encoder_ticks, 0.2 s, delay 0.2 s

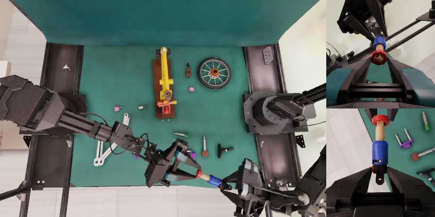R joints 55 -7 18 -29 60 94, -274 -180 226, -3 53 -85, 89 -38 -27, 25. L joints -22 20 18 5 -36 18, -231 -89 223, -41 -91 -3, -84 39 -36, 30. Camera -150 25 793, 22 -2 -97, 0 -100 2
2675,1972,2257,1717,2734,3116,25,1798,2277,2253,2104,1637,2247,30

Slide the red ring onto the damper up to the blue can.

2675,1973,2257,1717,2735,3116,0,1794,2284,2244,2087,1639,2261,0
